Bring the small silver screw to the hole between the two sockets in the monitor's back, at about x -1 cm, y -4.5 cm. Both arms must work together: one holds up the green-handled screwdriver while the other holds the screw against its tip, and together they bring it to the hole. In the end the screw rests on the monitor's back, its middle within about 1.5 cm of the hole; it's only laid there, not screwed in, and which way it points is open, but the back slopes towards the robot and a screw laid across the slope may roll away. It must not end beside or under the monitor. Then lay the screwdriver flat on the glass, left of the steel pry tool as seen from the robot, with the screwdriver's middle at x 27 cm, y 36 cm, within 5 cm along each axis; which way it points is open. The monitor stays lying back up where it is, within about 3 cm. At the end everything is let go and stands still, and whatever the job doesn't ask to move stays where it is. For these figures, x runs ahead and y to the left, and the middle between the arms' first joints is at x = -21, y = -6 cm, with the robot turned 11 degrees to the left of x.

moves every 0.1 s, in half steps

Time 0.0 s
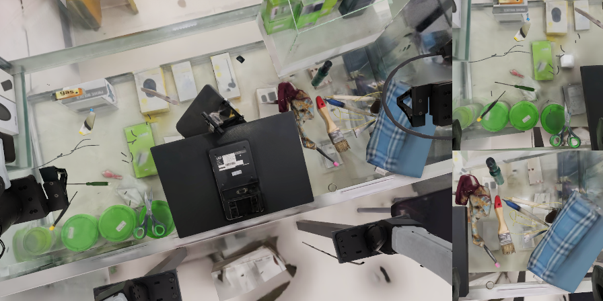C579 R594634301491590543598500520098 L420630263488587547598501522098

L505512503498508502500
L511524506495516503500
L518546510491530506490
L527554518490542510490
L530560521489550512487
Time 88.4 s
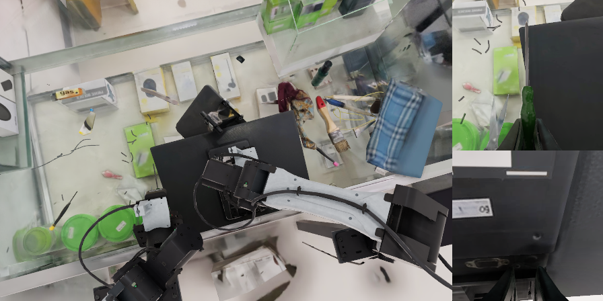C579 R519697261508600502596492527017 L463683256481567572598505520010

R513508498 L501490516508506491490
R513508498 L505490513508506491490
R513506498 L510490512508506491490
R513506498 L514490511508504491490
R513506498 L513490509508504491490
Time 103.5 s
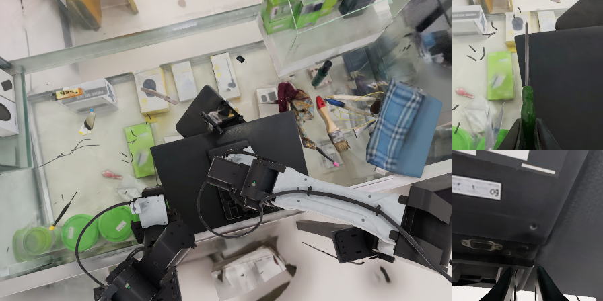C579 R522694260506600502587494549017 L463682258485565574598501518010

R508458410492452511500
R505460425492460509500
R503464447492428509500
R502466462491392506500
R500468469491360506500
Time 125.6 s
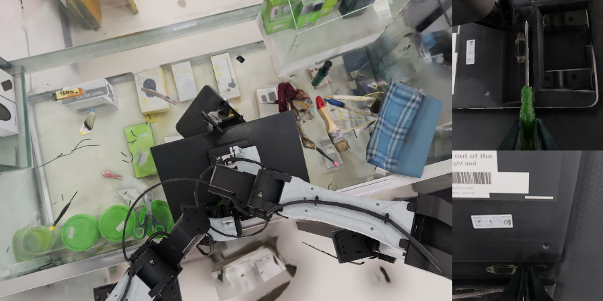C579 R516694264495599515596501528004 L497693254545574549523544413010

R505520515507502495500 L513498497499502494490
R505520515507502495500 L511498496499502494490
R505520515507502495500 L511498496499502494490
R504520511507500497500 L511498496499502494490
R504516509 L509500496
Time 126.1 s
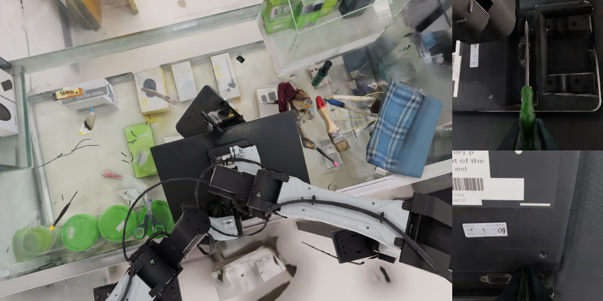C579 R517696265496598518596499527004 L497692254546573550524544414010

R501506506 L507502495
R499504504 L505504495
R497504504 L503504495
R499502504 L501504496
R499502504 L501502496
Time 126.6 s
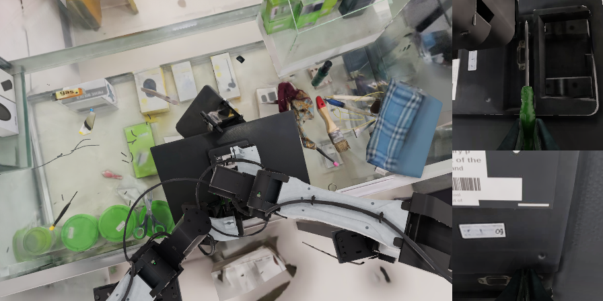C579 R517696265496598518596499527004 L498693254547573550524544413010

R498502502
hold
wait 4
L499500504
L498502508
L498502510
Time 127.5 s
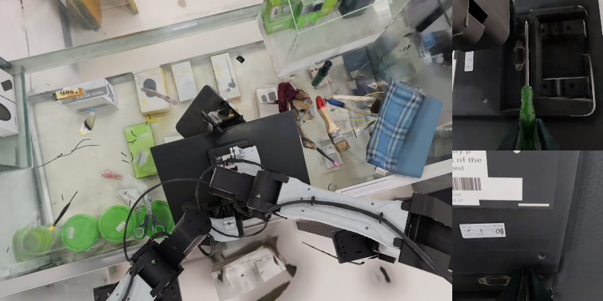C579 R517696265496598518596499528004 L498693253547573549524543413010

L500502512
L499498516
L498498518
L498496518
L501496516
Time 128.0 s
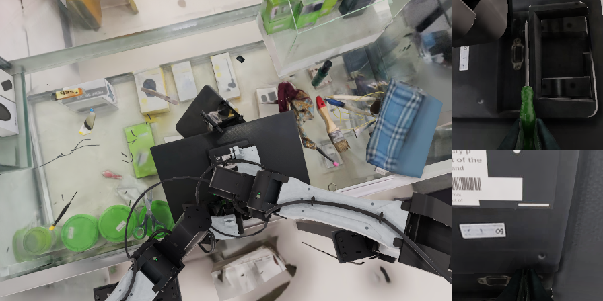C579 R517696265496598518596499528004 L498694254548574548524541412010

L499498516
L497500514
L498498512
L496498509
L494498509
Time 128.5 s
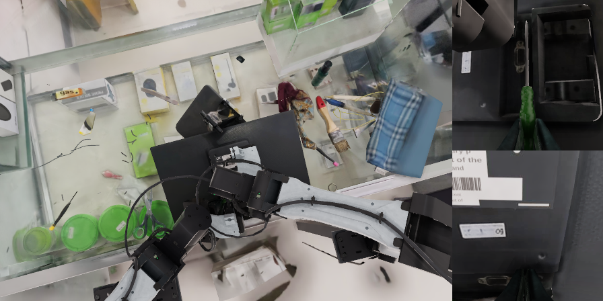C579 R517696265496598518596499528004 L499695255548573548524542412010

L496498509
L496498509
L496500507
L497500505
L497500504
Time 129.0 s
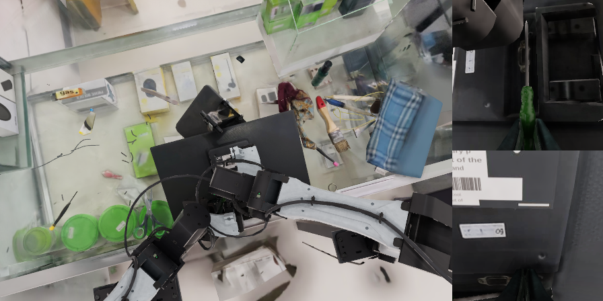C579 R517696265496598518596499528004 L499694256548573549524543413010

hold
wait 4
L497500504
L497500504
L497500505
L499500504
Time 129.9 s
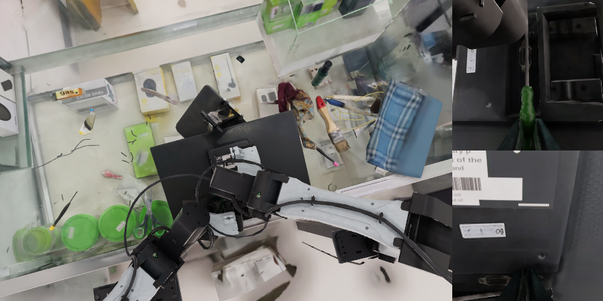C579 R517696265496598518596499528004 L498694256548573549524543413010

L499500504
L499502504
L499502504
hold
hold
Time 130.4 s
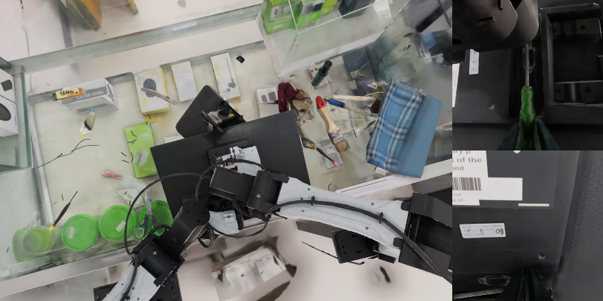C579 R517696265496598518596499528004 L499694257549572549524543413010

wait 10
R498500502
R498498502
R498498502500500500515
R498498502500500500515
R494498501500500502510
R486498497
